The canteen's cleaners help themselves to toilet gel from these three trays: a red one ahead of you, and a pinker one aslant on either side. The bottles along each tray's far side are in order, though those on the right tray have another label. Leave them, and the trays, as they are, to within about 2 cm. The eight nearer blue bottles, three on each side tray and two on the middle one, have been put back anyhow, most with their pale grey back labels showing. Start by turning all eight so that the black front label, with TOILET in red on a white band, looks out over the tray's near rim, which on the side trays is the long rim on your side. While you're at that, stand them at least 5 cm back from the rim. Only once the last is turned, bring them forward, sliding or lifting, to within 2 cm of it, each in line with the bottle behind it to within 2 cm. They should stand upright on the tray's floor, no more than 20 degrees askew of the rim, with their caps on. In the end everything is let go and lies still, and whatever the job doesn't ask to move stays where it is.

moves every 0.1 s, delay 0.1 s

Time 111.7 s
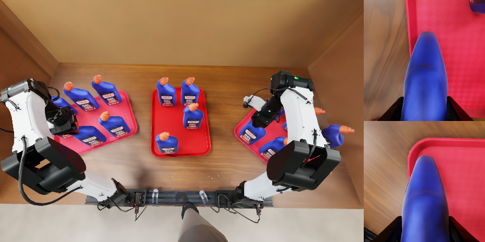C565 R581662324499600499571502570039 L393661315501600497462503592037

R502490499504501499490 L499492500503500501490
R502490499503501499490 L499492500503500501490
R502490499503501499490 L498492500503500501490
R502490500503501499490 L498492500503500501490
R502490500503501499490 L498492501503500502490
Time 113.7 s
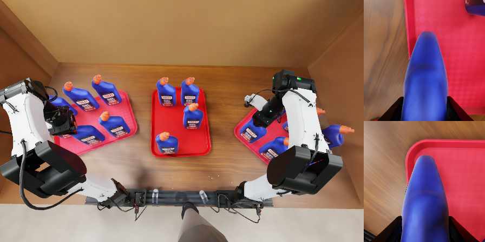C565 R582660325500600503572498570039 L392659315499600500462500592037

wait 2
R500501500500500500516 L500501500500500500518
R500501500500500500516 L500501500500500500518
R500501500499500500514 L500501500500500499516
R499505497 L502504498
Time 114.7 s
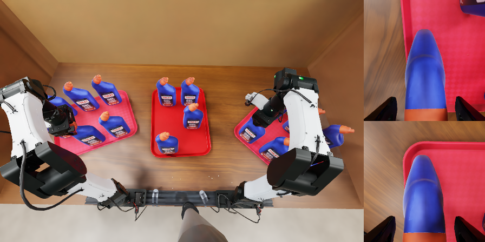C565 R582657325500600504572497570058 L392657315499600502462498592058

R486458506503495499509 L484461505503500503509
R473452514511491498500 L467459511508500508500
R461469513510487499500 L466477510506500507500
R458485511507487500500 L474494506502501504500
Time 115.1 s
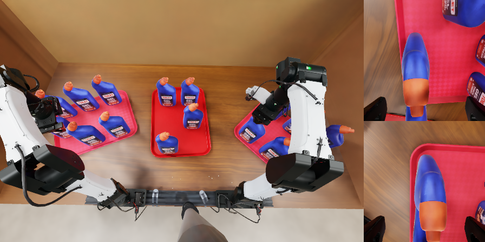C565 R577645325501600507567494574072 L386642317493599509461489591071

R459495508504487500500 L480507505499501501500
R459497507504487500500 L480509505499501501500
R460497509505487501500 L479507506
R460497510506487501500 L478505507500501502500
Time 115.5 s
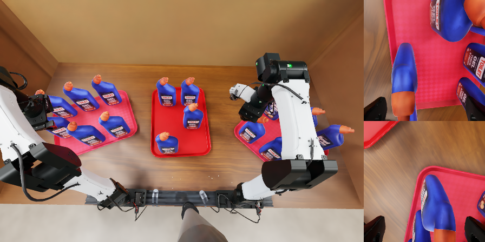C565 R563643328500599510554492584072 L380641318490599512461485591071

R460497509505487501500 L478506507501500503500
R458497509505487501500 L478507507
R458498511505487501500 L478507506500500502500
R458500512504487501500 L478508507500500502500
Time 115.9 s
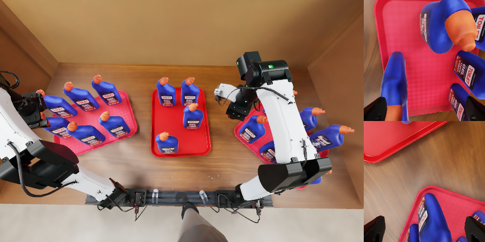C565 R549642329497599515541487590072 L374641320487598515461481590071

R458503512503486501500 L478508507500500503500
R458504512503486501500 L478507507501500503500
R457504512503486501500 L477507506
R457503512503485501500 L477507506500500502500
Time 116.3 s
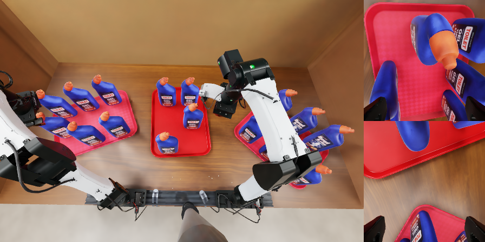C565 R536641332493598519527484595072 L368641322483597517461477589071

R456504512503484500500 L477508507500501502500
R458504511503485500500 L479508507500501503500
R469504509502489500500 L484508505
R464492511503488501500 L482496506500500502500
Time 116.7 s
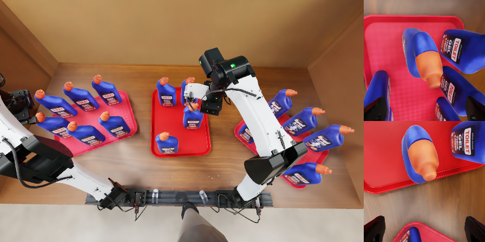C565 R523641335490597521513481597072 L361641323480596520462474589071

R453479513504487502500 L476484507501500503500
R461484509503489501500 L480489506
R477497506502493501500 L487500504
R493505503500497499500 L496509502497501498500
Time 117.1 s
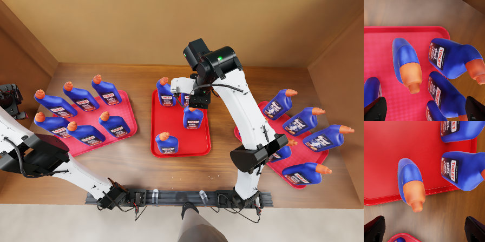C565 R512635338485596524504476597072 L355634325475594523463469588071

R497505503 L498511501497500498500
R497505503 L498511502497500498500
R497505503 L498511502497500498500
R497505502 L498510502498500498500
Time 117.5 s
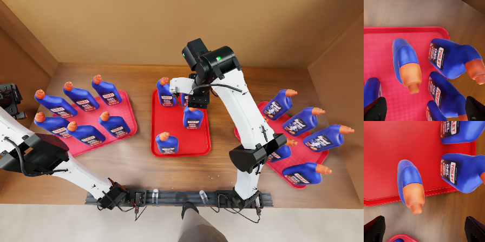C565 R511635338485596524503476597072 L355635325476594522463470588071

R498504501 L499507501
R498502501
hold
hold
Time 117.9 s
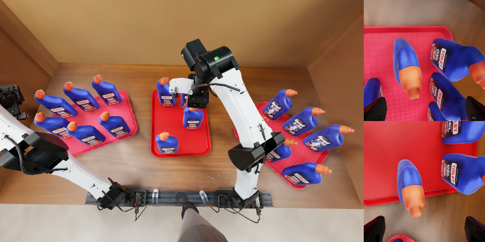C565 R511636339486596523502477597072 L355637326477595521463472588071

hold
hold
L500498500
L500497500
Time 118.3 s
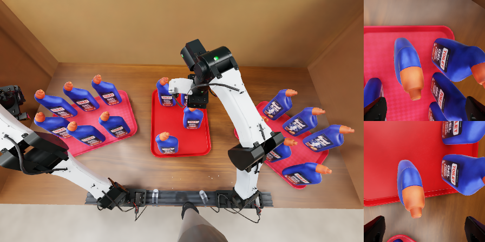C565 R511636339486596523501477597072 L355638325478595520463472589071

L500497499
R500515500495500497496 L500512499497500497496
R501530499490500494500 L501527499493500492500
R501536498488499493500 L501533499492500491500
R502541497487500492500 L501544499490500488500
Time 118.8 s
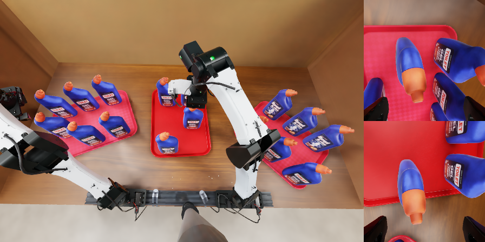C565 R510641339488597519501481598068 L355640325479596518462475589068

R504544495486500491500 L501552499488499486500
R505540494487500492500 L502546499490499488500
R505541494488500493500 L502544498490499488500
R505540493490500494500 L502542498491499489500
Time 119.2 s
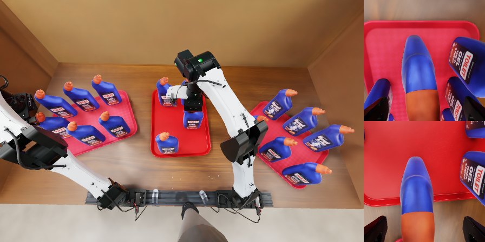C565 R510653339495600507499493600068 L355652325490599509460487591068

R504529495494500496460 L502533498493499491460
R504519495495500497460 L502523498495499493460
R504509496497500499460 L501513498497499496460
R504508496497500499464 L501510499497499497465
